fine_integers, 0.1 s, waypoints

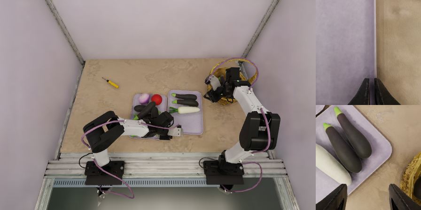R 375 -254 139, 40 40 -82, 68 -73 -2, 48. L 193 -58 21, 17 -59 -79, -96 7 -26, 9. Camera -158 18 954, 49 1 -87, 0 -100 -1
37493,-25421,13898,-26043,-10155,-7991,4839,19290,-5827,2062,17783,-20842,8534,888

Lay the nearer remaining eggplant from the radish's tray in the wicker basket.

36976,-19863,12568,-23363,-15432,-5515,4980,18972,-5479,1571,17960,-20868,8274,248
